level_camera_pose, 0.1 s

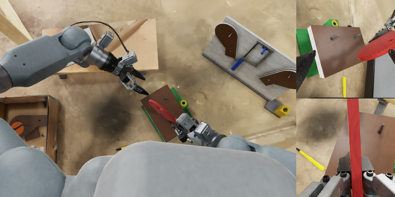R 84 988 113, -53 74 40, 64 4 77, 8. L -5 942 233, 77 53 -36, 13 -68 -72, 100. Camera 1190, 0 98 20, 100 0 0
R521747278447574540564504577008 L499736308577553464513432428100

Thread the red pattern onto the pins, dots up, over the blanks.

R523747280441573533565519574000 L500731307571559462504442418101
